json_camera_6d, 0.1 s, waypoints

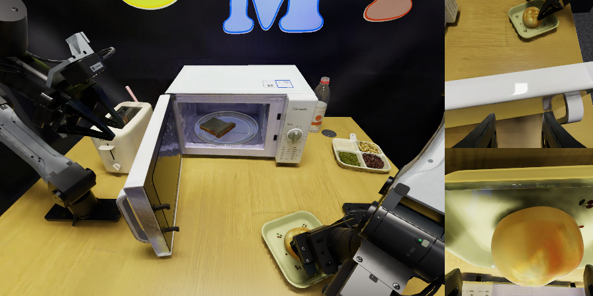R 197 198 438, -14 32 94, -95 23 -22, 91. L -195 -37 359, 75 55 37, -6 61 -79, 35. Camera 483, -2 -79 -61
{"right": {"position": [0.197, 0.198, 0.438], "rotation": [0.288, 0.919, -0.271, -0.948, 0.233, -0.218], "gripper": 0.091}, "left": {"position": [-0.195, -0.037, 0.359], "rotation": [0.656, -0.573, -0.492, -0.057, 0.612, -0.789], "gripper": 0.035}}

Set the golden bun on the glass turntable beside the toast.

{"right": {"position": [0.183, 0.214, 0.457], "rotation": [0.289, 0.915, -0.284, -0.941, 0.217, -0.258], "gripper": 0.086}, "left": {"position": [-0.195, -0.038, 0.359], "rotation": [0.651, -0.573, -0.497, -0.068, 0.609, -0.790], "gripper": 0.036}}
